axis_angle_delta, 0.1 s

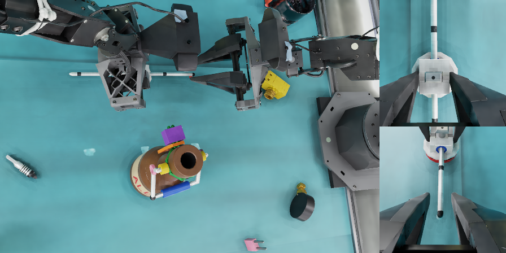R 120 -94 57, 0 85 -52, 100 3 4, 19. L 118 3 45, 2 -52 -86, -100 -1 -1, 28. Camera -114 199 696, 19 -38 -90, -9 -92 37

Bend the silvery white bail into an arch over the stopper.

right position: -0.7 -1.6 0.6; rotation: 0.73 0.15 -0.66 1.5; gripper: 2.0
left position: 0.0 0.0 0.0; gripper: 0.0
